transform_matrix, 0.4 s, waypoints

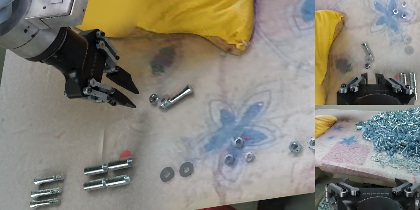R 297 -330 111, 78 23 -58, 26 -96 -3, 103. L 547 260 34, 1 -1 -100, -99 16 -1, 20. Camera 109 -233 710, 46 49 -74, 4 -84 -54
right matrix: 0.571 0.262 0.778 0.297 0.130 -0.965 0.230 -0.330 0.811 -0.030 -0.584 0.111; gripper: 0.103
left matrix: -0.162 -0.987 0.007 0.547 -0.987 0.162 -0.008 0.260 0.007 -0.009 -1.000 0.034; gripper: 0.020

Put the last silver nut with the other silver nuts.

left matrix: -0.179 -0.984 0.001 0.555 -0.984 0.179 0.002 0.243 -0.002 0.000 -1.000 0.033
